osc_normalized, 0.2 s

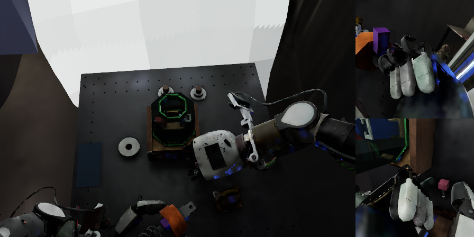R 416 -73 13, -24 -3 -97, 6 -100 2, 29, tips 40 97 66, 43 42 72, 23 74 2, 36 73 -13, 47 71 -29. L 281 47 84, 48 -86 -17, -88 -48 -4, 55, tips 33 -112 79, 31 -30 82, 25 -73 17, 41 -70 5, 56 -67 -8. Camera 160 47 690, 50 -6 -86, -13 -99 0

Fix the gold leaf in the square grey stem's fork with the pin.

[0.000, 0.000, 0.000, -0.004, -0.002, 0.001, 0.47, 0.000, 0.000, 0.000, 0.000, 0.000, 0.000, 0.000, 0.000, 0.000, 0.000, 0.000, 0.000, 0.000, 0.000, 0.000, 0.004, 0.001, 0.000, 0.000, 0.000, 0.000, 0.75, 0.000, 0.000, 0.000, 0.000, 0.000, 0.000, 0.000, 0.000, 0.000, 0.000, 0.000, 0.000, 0.000, 0.000, 0.000]
